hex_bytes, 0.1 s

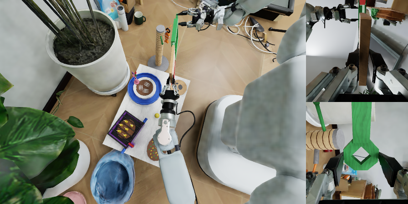R 148 583 685, -97 20 12, -19 -97 13, 54. L 87 547 294, 13 -1 99, -97 19 13, 12. Camera 1068, 0 96 29, 100 0 0

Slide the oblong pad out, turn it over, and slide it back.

800800800800800800DE98397FD83E7FD80A7EDFFF
